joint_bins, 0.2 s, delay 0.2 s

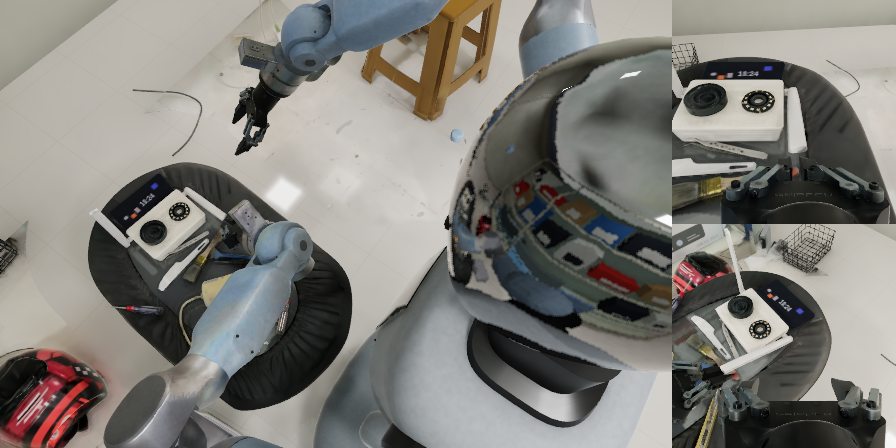R joints 54 44 -112 89 96 -20 -12, 600 -189 196, 40 40 -82, 71 -70 0, 80. L joints 5 -75 66 -85 -94 0 -65, 562 -63 45, 74 -9 -67, -12 -99 -1, 11. Camera 78 179 1030, 25 -35 -90, -81 -58 0

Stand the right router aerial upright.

128 128 128 128 128 128 128 198 122 128 116 125 122 141 124 22
